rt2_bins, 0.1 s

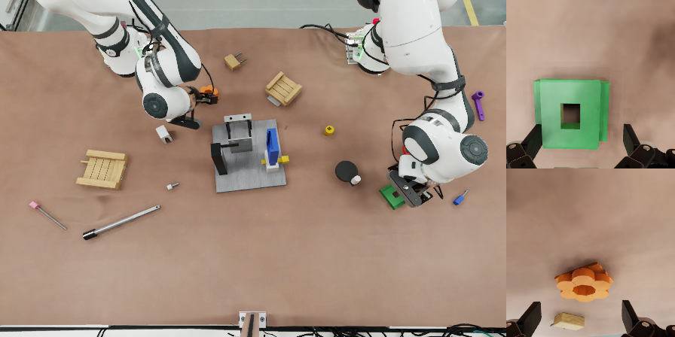R 200 -182 60, -63 17 -76, -27 -96 0, 88. L 569 520 16, -2 -1 -100, -86 -51 2, 89. Camera 827 30 932, -34 -2 -94, 0 100 -2

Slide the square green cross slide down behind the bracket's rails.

0 128 128 128 128 128 128 0 128 128 128 128 128 128 0
